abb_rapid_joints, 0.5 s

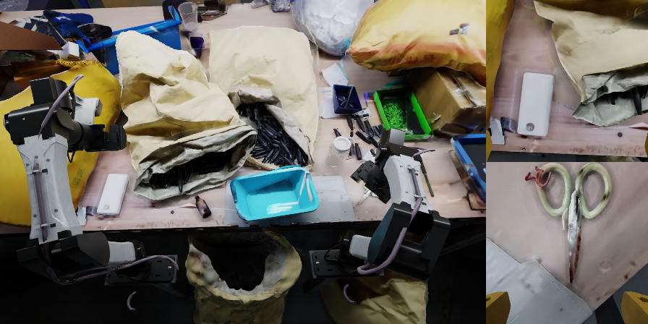R joints -21 72 49 -58 5 27, 207 -403 95, 11 -13 -99, -74 -67 0, 67. L joints 14 78 97 -84 6 11, 271 362 304, 44 1 -90, 3 -100 0, 94. Camera -163 -10 926, 50 0 -87, -3 -100 -2
T_ROB_R: MoveAbsJ [-21.1,72.5,49.1,-58.0,5.0,27.1], vmax, fine, tool0;
T_ROB_R: g_MoveTo 66.9;
T_ROB_L: MoveAbsJ [13.7,77.5,97.2,-84.5,5.6,11.0], vmax, fine, tool0;
T_ROB_L: g_MoveTo 94.0;

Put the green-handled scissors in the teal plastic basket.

T_ROB_R: MoveAbsJ [-23.4,77.4,39.4,-43.9,4.5,24.5], vmax, fine, tool0;
T_ROB_R: g_MoveTo 66.1;
